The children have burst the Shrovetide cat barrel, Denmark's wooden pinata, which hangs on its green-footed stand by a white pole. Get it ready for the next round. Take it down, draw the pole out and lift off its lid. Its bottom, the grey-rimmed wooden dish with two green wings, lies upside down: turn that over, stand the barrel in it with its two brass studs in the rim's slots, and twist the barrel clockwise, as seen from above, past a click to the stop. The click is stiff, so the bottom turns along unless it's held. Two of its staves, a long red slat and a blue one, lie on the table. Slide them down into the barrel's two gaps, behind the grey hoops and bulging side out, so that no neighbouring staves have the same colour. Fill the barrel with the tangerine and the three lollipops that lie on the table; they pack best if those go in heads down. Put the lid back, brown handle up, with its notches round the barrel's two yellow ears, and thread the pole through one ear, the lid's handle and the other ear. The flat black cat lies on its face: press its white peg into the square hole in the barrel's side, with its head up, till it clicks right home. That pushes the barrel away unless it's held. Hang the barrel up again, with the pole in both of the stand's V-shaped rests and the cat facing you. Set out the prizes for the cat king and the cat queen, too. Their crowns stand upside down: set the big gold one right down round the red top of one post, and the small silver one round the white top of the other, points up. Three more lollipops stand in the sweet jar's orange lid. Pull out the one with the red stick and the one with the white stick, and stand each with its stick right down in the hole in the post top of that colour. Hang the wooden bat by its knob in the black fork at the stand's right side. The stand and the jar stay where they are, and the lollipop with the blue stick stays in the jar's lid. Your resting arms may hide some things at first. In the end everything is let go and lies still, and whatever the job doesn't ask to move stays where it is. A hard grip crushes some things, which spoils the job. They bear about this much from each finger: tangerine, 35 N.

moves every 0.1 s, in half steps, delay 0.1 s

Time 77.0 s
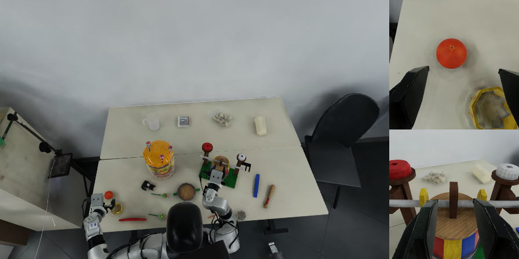C555 R531737363534510594594499466032e540762305 L390776334498565576600497505068e416735263

L476498495498494504500
L482498495
L488498495
L492498498
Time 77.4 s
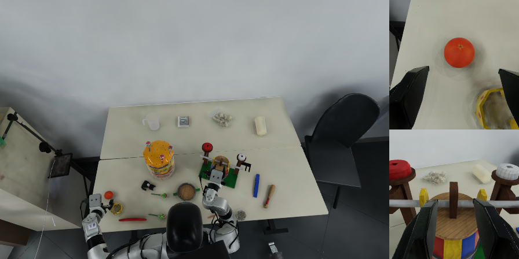C555 R531737363534510594594499466032e540762305 L388776334496564576600497508068e416735263

L492498496
L492498496
L494498498
L496496500
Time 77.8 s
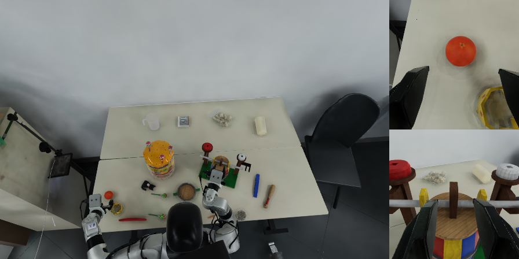C555 R531737363534510594594499466032e540762305 L388777333495565576600498508068e416734263

L498496500
hold
hold
hold
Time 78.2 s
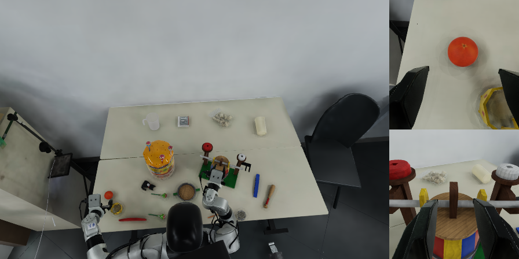C555 R531737363534510594594499466032e540762305 L387776333494565576600499508068e416734264

hold
L499518516
L500532530
L497534524
L495540512494498500500
L495536514
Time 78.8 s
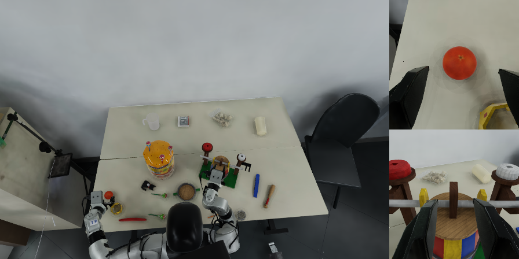C555 R531737363534510594594499466032e540762305 L388780339496565576600498507068e416737269

L497532518
L497534510
L500530502
L502524502
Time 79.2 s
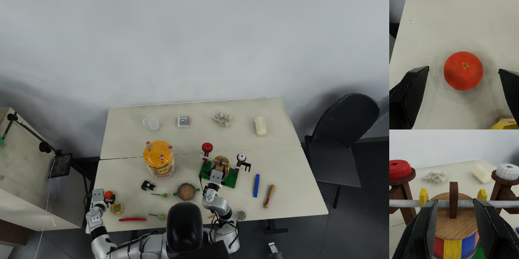C555 R531737363534510594594499466032e540762305 L387783342494565576600499508068e416739272

L504520506
L503520510
L503522510
L504522508
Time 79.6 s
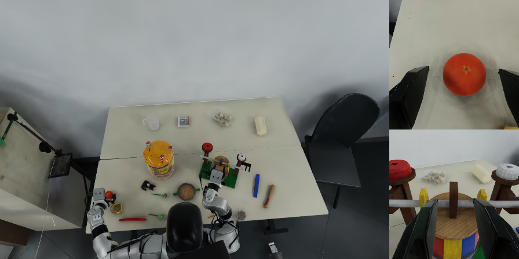C555 R531737363534510594594499466032e540762305 L387785344494565576600499508068e416740274

L504518504
L504514500
L504510498
L506508500
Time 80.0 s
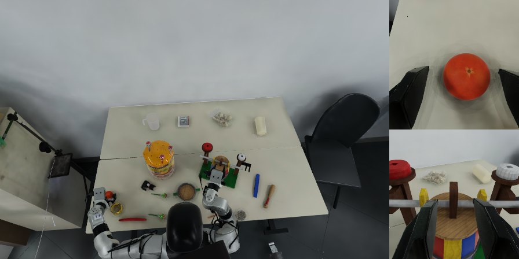C555 R531737363534510594594499466032e540762305 L386786344494566575600499508068e416741276

L506508500
L504506500
L502502502
hold
